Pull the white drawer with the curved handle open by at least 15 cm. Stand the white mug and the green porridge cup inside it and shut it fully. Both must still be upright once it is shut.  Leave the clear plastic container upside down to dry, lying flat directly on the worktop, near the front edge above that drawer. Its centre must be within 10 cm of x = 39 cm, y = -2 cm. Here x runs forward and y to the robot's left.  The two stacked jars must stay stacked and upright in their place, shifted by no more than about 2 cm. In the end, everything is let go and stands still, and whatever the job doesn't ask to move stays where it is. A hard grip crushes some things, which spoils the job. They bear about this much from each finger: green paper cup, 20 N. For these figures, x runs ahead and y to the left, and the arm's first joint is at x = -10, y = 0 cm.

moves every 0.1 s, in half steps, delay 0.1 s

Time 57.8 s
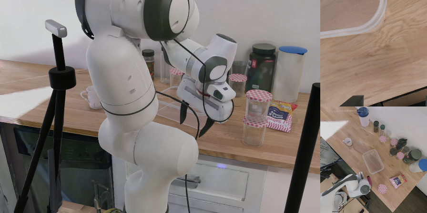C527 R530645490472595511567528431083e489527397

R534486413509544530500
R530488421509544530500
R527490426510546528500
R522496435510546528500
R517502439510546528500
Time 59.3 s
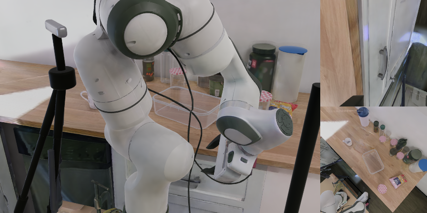C527 R538659464456569558469548418083e493527394

R479582500503544524500
R471590507501542523500
R474580506499530518500
R468580512496518511500
R465578522494510506500
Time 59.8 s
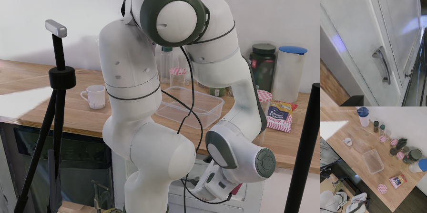C527 R532672466462560570443545431083e506527405

R460576531495506504500
R467562527
R470554527
R480546528
R485540528
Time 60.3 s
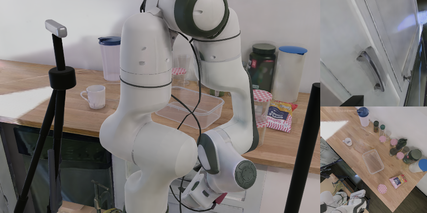C527 R524682471463561570440542432083e515529421

R487534527
R489530524
R493526521
R494522519
R495520518
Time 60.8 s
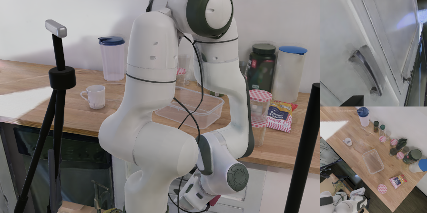C527 R521687474463561570440542432083e519532431

R495518518
R495516518
R498514517
R500510513
R503506511
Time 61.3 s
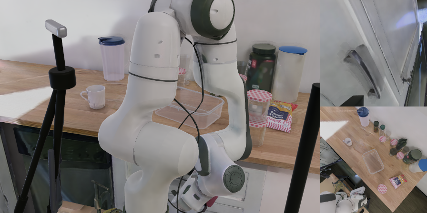C527 R519689475463561570440542431083e520534435

R503504511
R505502512
R505502512
R503502511
R503502511
R503502511
R504502509
R504502509
R502502508
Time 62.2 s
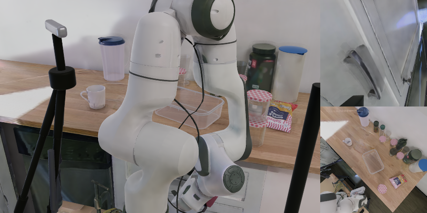C527 R519689476463561570440542432083e520534436

R502502508
R501502507
R502502505
R502502505
R502502505
R502502505
R503502506
R502502505
R501502503
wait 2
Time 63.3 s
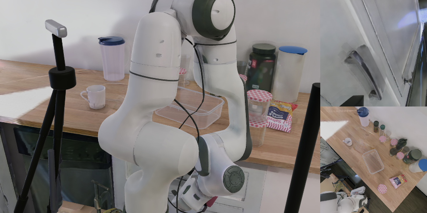C527 R519690476463561570440542432083e520535438

hold
R501510514
R501520528
R499530536
R496536537
R496540528
R498542517
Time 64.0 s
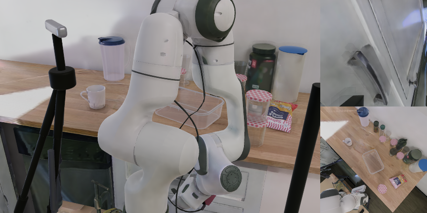C527 R519693482464561571440543432083e521538443

R498542508
R500540504
R498532495
R496524486497498501500
R496512473493496501500
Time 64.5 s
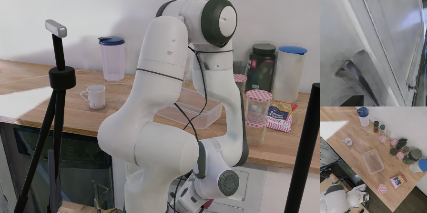C527 R518699483463561570441542432083e524543450

R494506460490494501500
R491502441482488499500
R486500422475484500500
R485498407470482500500
R482496399466482500500
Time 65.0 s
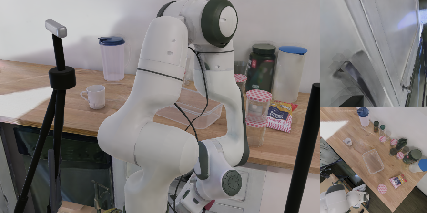C527 R517699479459563565446540426083e524542450

R482496404469486499500
R484496412471488498500
R488492423474492497500
R492488432476494498500
R504472443480496498500
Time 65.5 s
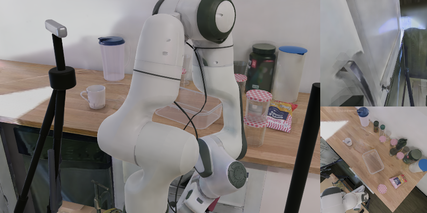C527 R515698469454570554452532418083e521538443

R517458452485498499500
R536438463493504496500
R550422470499508493500
R565408476508514490500
R575398484516520488500
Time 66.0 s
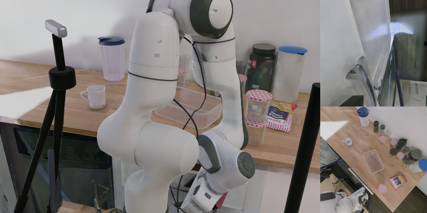C527 R522692464454574549455528415083e517532432

R581408498521522486500
R579420514522524485500
R567448527518520487500
R564466546518518487500
R562484554517516489500
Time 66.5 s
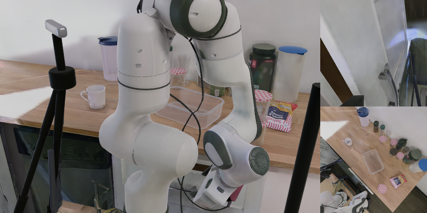C527 R536681467466570562447541425082e513528417

R557498554515512490500
R543526537508506493500
R530550523505502496500
R519562506498498499500
R514566492493496501500
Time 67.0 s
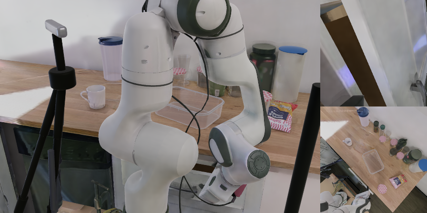C527 R543683474474566570445549433082e517530424

R511554481487492502500
R510538474485490503500
R508520468483488502500
R505512457477486504500
R504510447473488504500
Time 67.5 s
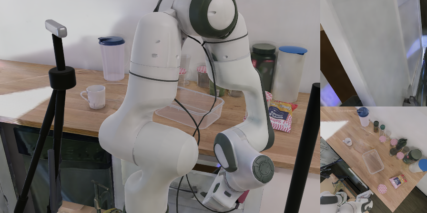C527 R544688473468569565449545427083e521533432

R502512437469488503500
R503512428465488501500
R501514423463488500500
R503514415463490500500
R504516409462490500500
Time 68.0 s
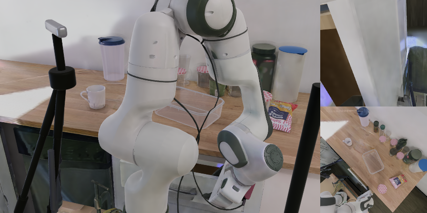C527 R543688467460575552457535417083e520532430

R504514402462490500500
R505512395462490498500
R503510390461490497500
R502506387462490495500
R500502391464492494500
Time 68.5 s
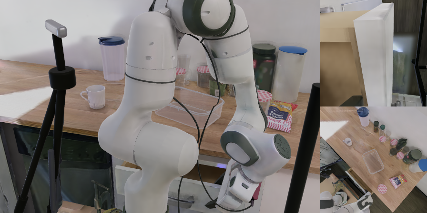C527 R544689454454583532466517407083e519531426

R499498397469494494500
R499494410476496494500
R497492423481498494500
R497492435487500495500
R495492443489502494500
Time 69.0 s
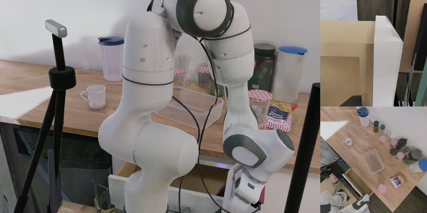C527 R543689439452587515473501404083e517529420

R500478462494504494500
R507466479497504494500
R518436496500502491500
R525408509503498490500
R532374520507490488500
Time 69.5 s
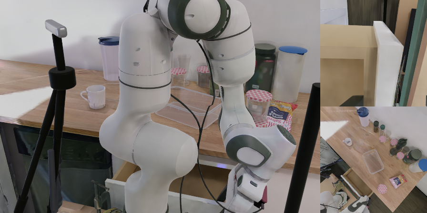C527 R544684435453588507476496403083e511528410

R543348526507484483500
R545332538507476479500
R543330546504470477500
R533336557503464474500
R526344560501460473500
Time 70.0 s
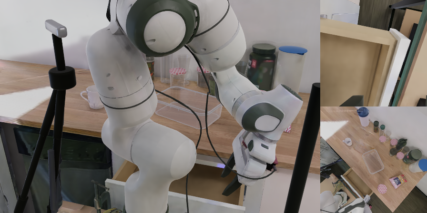C527 R551658444460592503495501400083e495527392

R523350563499458472500
R523354567498456474500
R518396542497470480500
R515438515496484486500
R512472491495496493500
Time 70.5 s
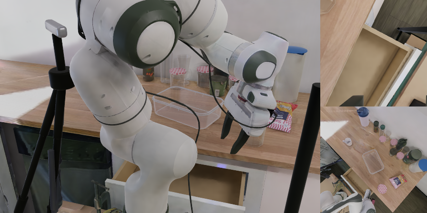C527 R553636458473596496520502402083e488529385

R510488482496500495500
R510490482
R510490482
R510490482
R510490482
R510490482
R510490482
R508488486
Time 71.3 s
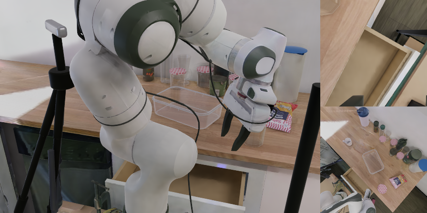C527 R554636456473596495521500402083e488530384

R506490489
R503492495
R502496496
R502498496
R502498496
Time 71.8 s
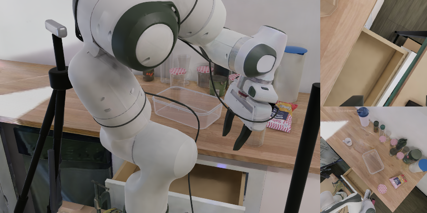C527 R555635456474596494521500402083e487530383

hold
hold
hold
hold
hold
hold
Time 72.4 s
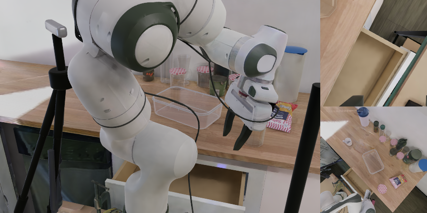C527 R555634455474597495520500402083e487530383

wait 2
R477490517500496500500
R455480532500494500500
R432472549503490499500
R438476546504492500500
R431474551504492500500
R424476552505494503500
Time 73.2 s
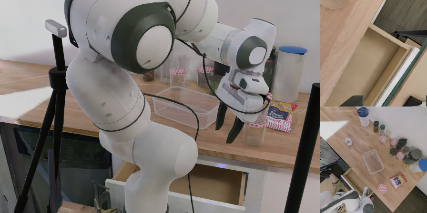C527 R548630460476597493524499403083e485531381

R414474558505492503500
R429482546505494503500
R428482548505492503500
R425480550505492503500
R414478558505490503500
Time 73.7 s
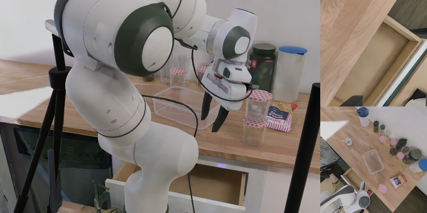C527 R537625468477597493529500404083e484532378

R431484547504492502500
R430484549504488502500
R427482554504486505500
R417480564504484505500
R435482553503488504500
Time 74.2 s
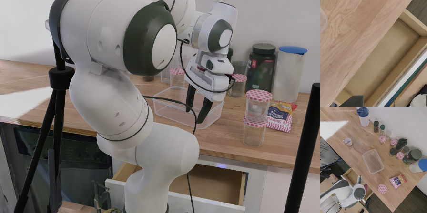C527 R525622477478597493537502407083e484533377

R434486558503486504500
R432488561503482504500
R422490571503478504500
R439494562502484505500
R438498568502482505500
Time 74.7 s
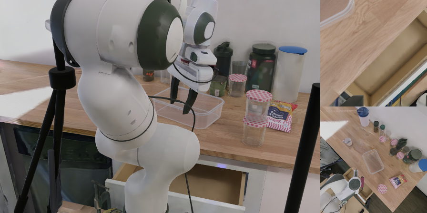C527 R514619485480598492547503412083e486532378

R436502575504478505500
R426502585504474505500
R440506572504478505500
R440508577504476505500
R437510582506472506500
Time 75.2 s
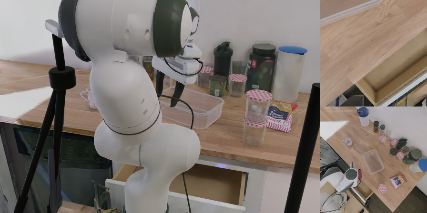C527 R504617493481598491557503418083e489530384

R428510590507468504500
R441510575506474506500
R439512578504472505500
R434514583506468506500
R427514592506464506500
